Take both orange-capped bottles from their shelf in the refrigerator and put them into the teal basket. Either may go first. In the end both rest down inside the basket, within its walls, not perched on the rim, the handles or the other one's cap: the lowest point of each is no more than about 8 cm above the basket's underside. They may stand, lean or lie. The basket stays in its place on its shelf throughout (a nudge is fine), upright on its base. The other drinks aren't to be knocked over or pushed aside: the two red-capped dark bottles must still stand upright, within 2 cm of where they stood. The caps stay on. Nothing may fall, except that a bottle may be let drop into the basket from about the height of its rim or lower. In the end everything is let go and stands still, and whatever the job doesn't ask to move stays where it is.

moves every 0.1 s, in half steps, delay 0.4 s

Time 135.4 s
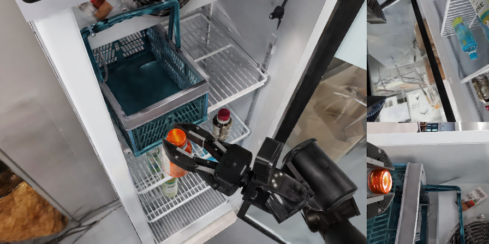C556 R491631334416500555555499584037e588691314 L507739296572529563542409495106e483715185

R502372510
R499374506
R499376506e521356552
R502376505501504503490e530354539
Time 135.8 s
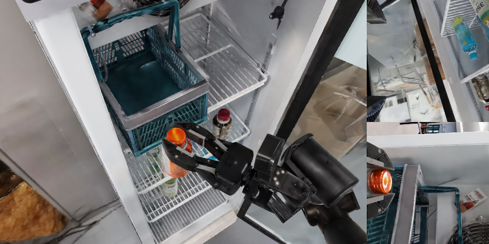C556 R491625334416501555555500584037e587686319 L507739296572529563542409495106e483715185

R500378513
R493380514
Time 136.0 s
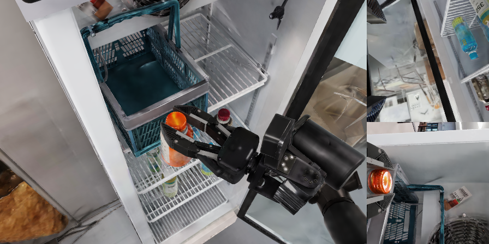C556 R491613334417501555555500583037e585672327 L507739296572529563542409495106e483715185

R478402532500504500490e496400503
R466426543500506500490e499420497
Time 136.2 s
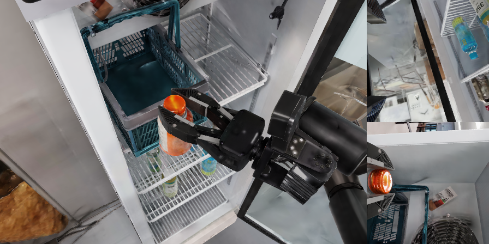C556 R491601335417501555555501583037e587658332 L507739296572529563542409495106e483715185

R461460557500508500490
R457478552
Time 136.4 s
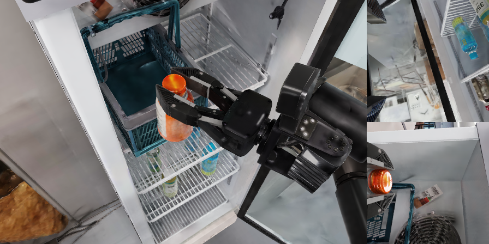C556 R491589336417501556556500583038e587646334 L507739296572529563542409495106e483715185

R452498553498504499490
R456504554
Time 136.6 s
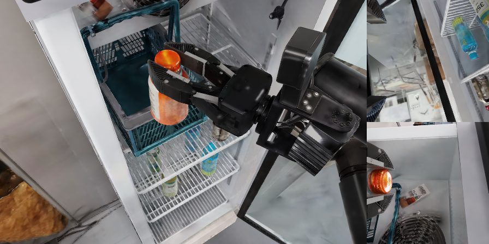C556 R488580339418500557557500582038e586637334 L507739296572529563542409495106e483715185

R456520550499504497490e484506501
R459530549
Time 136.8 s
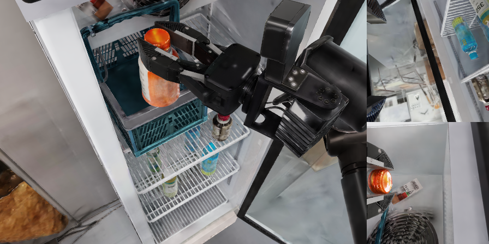C556 R484576345419500559559500581038e584633334 L507739296572529563542409495106e483715185

R467548537498502499490
R475560528496502498490
